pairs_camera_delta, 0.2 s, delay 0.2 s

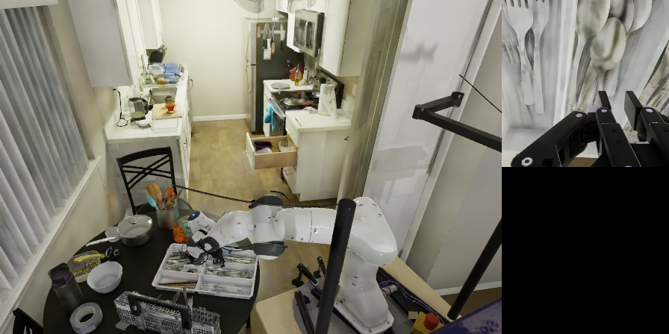R -146 495 1532, 33 79 51, -3 -53 85, 21. Camera 1291, 0 -86 -51

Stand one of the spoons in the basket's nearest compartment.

position x=+4 y=+6 z=+4 rotation rx=-1.5 ry=+0.2 rz=-0.2 grip=+1
